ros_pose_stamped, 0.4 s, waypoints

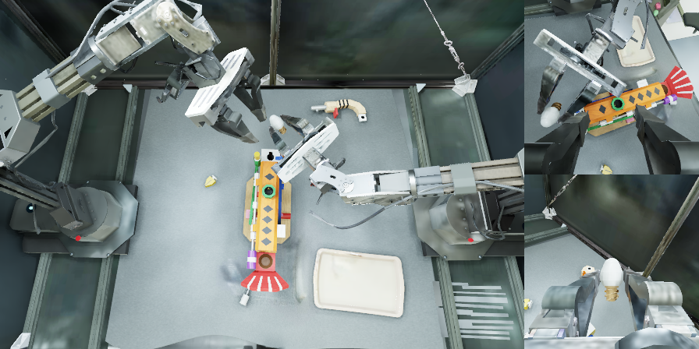R 167 0 239, 76 54 -36, 63 -74 22, 25. L 101 43 353, -35 -48 -80, -91 37 18, 42. Camera -146 29 828, 32 1 -95, 1 -100 0
right_pose: {position: {x: 0.1667, y: -0.0005, z: 0.2390}, orientation: {x: -0.749, y: -0.343, z: -0.556, w: 0.106}}
right_gripper: {position: 0.0252}
left_pose: {position: {x: 0.1008, y: 0.0430, z: 0.3528}, orientation: {x: 0.552, y: -0.773, z: 0.099, w: 0.298}}
left_gripper: {position: 0.0419}

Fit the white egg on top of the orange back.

right_pose: {position: {x: 0.1669, y: -0.0017, z: 0.2414}, orientation: {x: -0.749, y: -0.342, z: -0.558, w: 0.107}}
right_gripper: {position: 0.0000}
left_pose: {position: {x: 0.1348, y: 0.0329, z: 0.3503}, orientation: {x: 0.687, y: -0.614, z: 0.004, w: 0.389}}
left_gripper: {position: 0.0431}
